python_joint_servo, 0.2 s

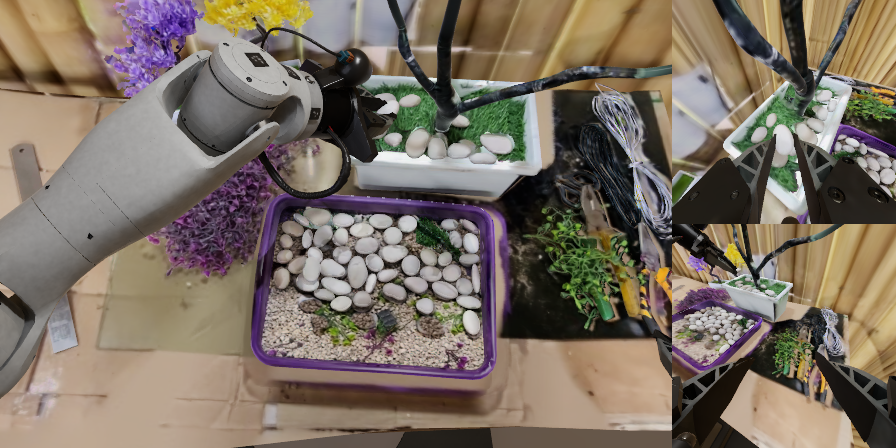R joints -124 -78 153 -120 0 28 82, 255 -409 175, 75 31 -59, 38 -93 0, 82. L joints 35 -66 -25 -80 -47 43 -16, 539 -93 160, 37 -65 -67, -87 -49 0, 24. Camera 110 -20 827, 38 -1 -92, -2 -100 0
right.servo_j([-2.163, -1.353, 2.675, -2.095, -0.003, 0.490, 1.425])
right.gripper.move(0.082)
left.servo_j([0.617, -1.154, -0.441, -1.400, -0.812, 0.752, -0.287])
left.gripper.move(0.024)

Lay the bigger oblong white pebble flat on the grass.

left.servo_j([0.614, -1.191, -0.423, -1.342, -0.796, 0.723, -0.294])
left.gripper.move(0.018)
